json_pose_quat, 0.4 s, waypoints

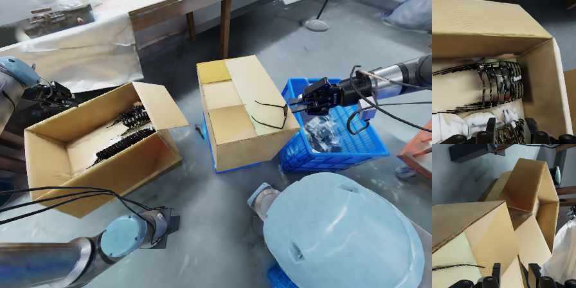R 392 -263 761, 15 81 -57, 12 56 82, 34. L 503 630 658, 39 -39 -84, 33 -79 52, 34. Camera 69 -3 1108, 45 1 -89, 1 -100 0
{"right": {"position": [0.392, -0.263, 0.761], "rotation": [0.037, 0.090, 0.882, 0.462], "gripper": 0.034}, "left": {"position": [0.503, 0.630, 0.658], "rotation": [0.242, 0.934, 0.215, 0.152], "gripper": 0.034}}

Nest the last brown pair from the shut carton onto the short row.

{"right": {"position": [0.373, -0.323, 0.751], "rotation": [0.159, 0.019, 0.969, 0.186]}, "left": {"position": [0.502, 0.629, 0.659], "rotation": [0.241, 0.934, 0.215, 0.152]}}
